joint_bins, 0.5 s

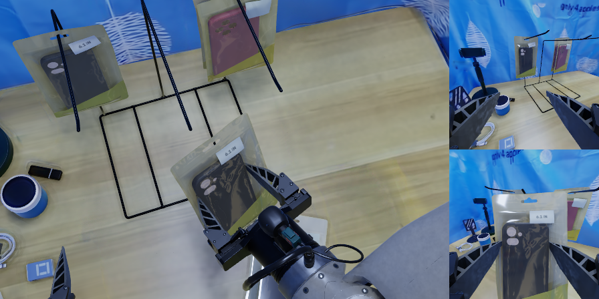R joints -8 -58 -55 -133 53 -33 -84, 329 5 209, 85 47 -22, 48 -87 0, 75. L joints 159 -67 -110 -130 -28 -13 -10, 277 269 183, 96 -18 -22, -19 -98 0, 81. Camera 103 37 859, 39 -6 -92, -14 -99 0

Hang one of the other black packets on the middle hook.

108 140 152 134 111 144 141 107 128 128 128 128 128 128 128 255
